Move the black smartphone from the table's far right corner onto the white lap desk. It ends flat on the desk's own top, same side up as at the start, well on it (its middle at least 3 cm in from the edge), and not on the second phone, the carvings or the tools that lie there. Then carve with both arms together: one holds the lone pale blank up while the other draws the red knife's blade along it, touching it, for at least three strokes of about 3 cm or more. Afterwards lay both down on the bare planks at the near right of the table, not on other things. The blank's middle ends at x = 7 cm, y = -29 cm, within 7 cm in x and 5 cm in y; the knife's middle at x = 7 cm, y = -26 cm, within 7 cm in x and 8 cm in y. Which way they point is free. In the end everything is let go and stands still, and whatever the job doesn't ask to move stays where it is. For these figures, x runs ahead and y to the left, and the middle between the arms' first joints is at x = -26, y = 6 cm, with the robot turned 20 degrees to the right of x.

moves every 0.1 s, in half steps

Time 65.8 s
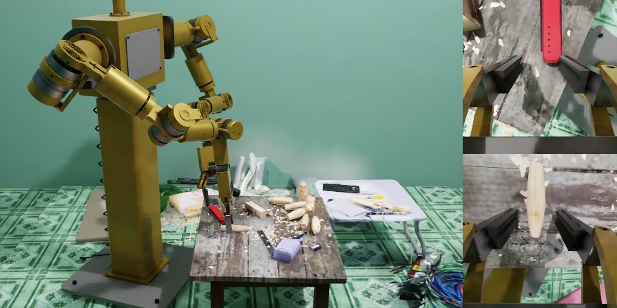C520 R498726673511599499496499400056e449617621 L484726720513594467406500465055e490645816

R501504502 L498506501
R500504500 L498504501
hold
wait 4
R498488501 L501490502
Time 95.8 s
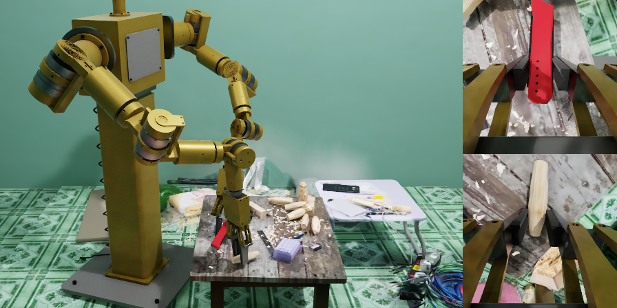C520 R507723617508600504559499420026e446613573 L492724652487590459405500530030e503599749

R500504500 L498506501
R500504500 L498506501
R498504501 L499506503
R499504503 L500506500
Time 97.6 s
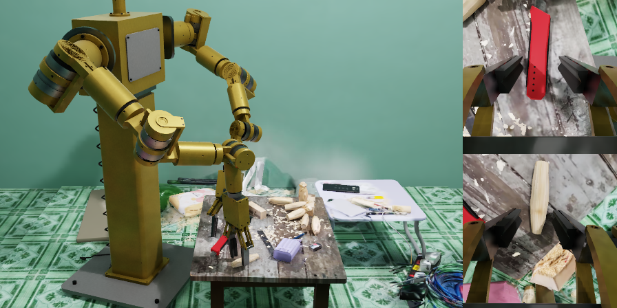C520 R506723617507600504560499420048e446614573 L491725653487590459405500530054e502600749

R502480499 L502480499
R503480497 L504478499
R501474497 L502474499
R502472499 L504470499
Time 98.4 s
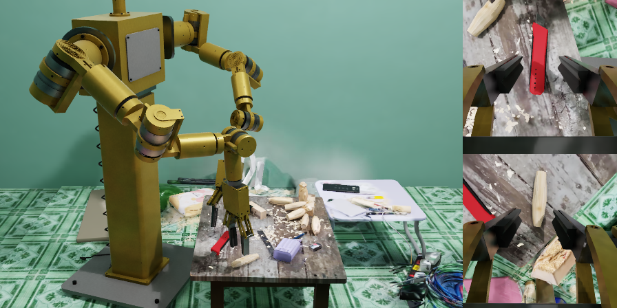C520 R506714617507600505560499420048e447610570 L491715653487590459405500530054e507590748

R504476499 L504476499
R502488499 L504488499
R502496499 L502496499
hold
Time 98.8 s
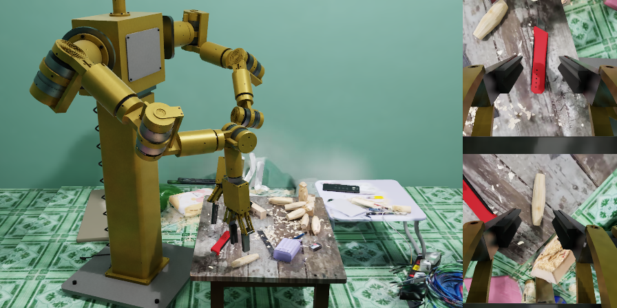C520 R506712617507600504560499420048e448609570 L492713652487590459405500530054e508587748

hold
hold
hold
hold
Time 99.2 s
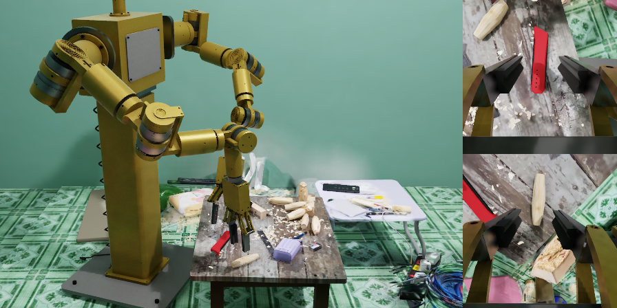C520 R506712617507600504560499420048e448609570 L492713652487590459405500530054e508587748

hold
hold
hold
hold
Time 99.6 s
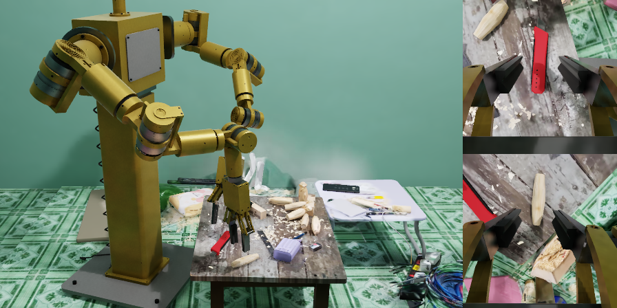C520 R506712617507600504560499420048e448609570 L492712652487590459405500530054e508587748

hold
hold
hold
hold
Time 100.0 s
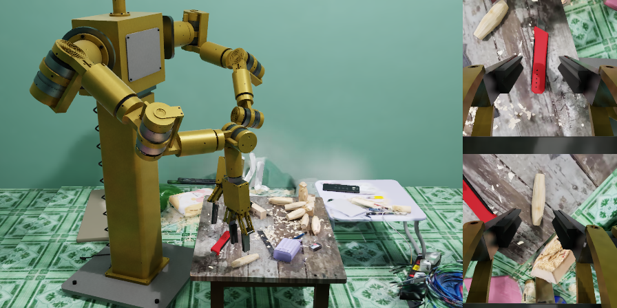C520 R506712617507600504560499420048e448609570 L492712652487590459405500530054e508587748

done
